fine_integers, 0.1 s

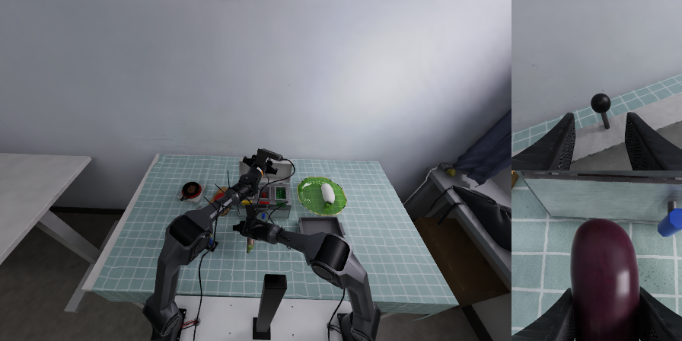R 329 50 68, 49 4 -87, 6 -100 -1, 40. L 548 3 270, 93 -24 -29, -30 -94 -17, 36. Camera -110 38 865, 70 0 -71, 2 -100 2
32939,4971,6842,-30162,-944,-7934,3969,54762,330,27050,24252,-5346,18495,3625

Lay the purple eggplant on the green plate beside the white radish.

31545,3926,10583,-29612,-1957,-8070,3310,54762,329,27049,24252,-5347,18495,3646
